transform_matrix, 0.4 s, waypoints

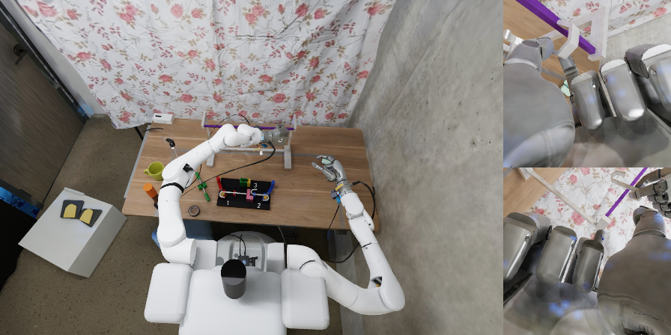R 488 -317 348, 42 86 -28, -82 49 30, 42, tips -65 -135 237, -61 -187 238, -29 -143 139, -8 -144 135, 11 -149 126. L 653 -136 339, 89 0 -46, 2 -100 5, 7, tips -58 158 216, -59 175 218, -33 154 124, -12 156 120, 8 162 113. Camera -193 -43 1420, 51 2 -86, 5 -100 0
right matrix: -0.396 -0.818 0.416 0.488 -0.107 0.491 0.864 -0.317 -0.912 0.298 -0.282 0.348; gripper: 0.042; thumb: -0.065 -0.135 0.237; index: -0.061 -0.187 0.238; middle: -0.029 -0.143 0.139; ring: -0.008 -0.144 0.135; little: 0.011 -0.149 0.126
left matrix: 0.458 0.020 0.889 0.653 0.050 -0.999 -0.003 -0.136 0.888 0.046 -0.458 0.339; gripper: 0.007; thumb: -0.058 0.158 0.216; index: -0.059 0.175 0.218; middle: -0.033 0.154 0.124; ring: -0.012 0.156 0.120; little: 0.008 0.162 0.113

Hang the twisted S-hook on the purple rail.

right matrix: -0.396 -0.818 0.417 0.488 -0.107 0.493 0.864 -0.317 -0.912 0.298 -0.283 0.348; gripper: 0.045; ring: -0.008 -0.144 0.134
left matrix: 0.451 0.018 0.892 0.667 0.054 -0.999 -0.007 -0.138 0.891 0.051 -0.451 0.347; gripper: 0.000; index: -0.059 0.174 0.218
